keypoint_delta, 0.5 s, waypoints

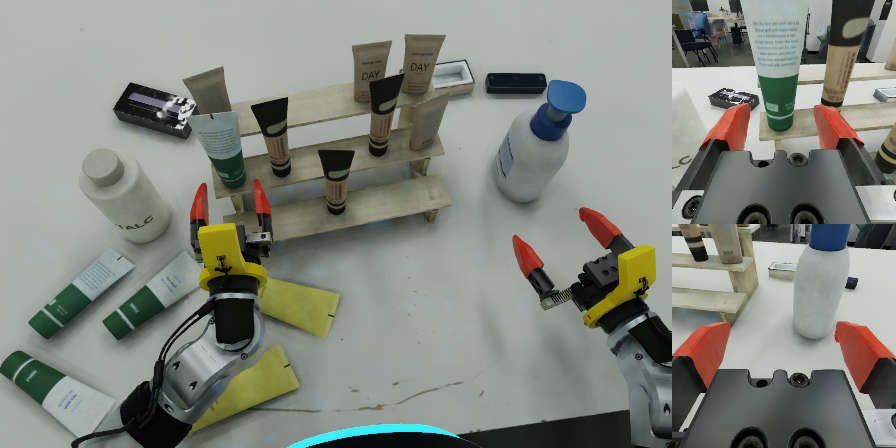R 253 550 243, -38 18 91, 92 1 39, 87. L -118 511 274, -12 2 99, 99 1 12, 53. Camera 639, 0 91 41, 100 0 0

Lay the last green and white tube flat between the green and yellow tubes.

R500500500 L493498541502497501493498498
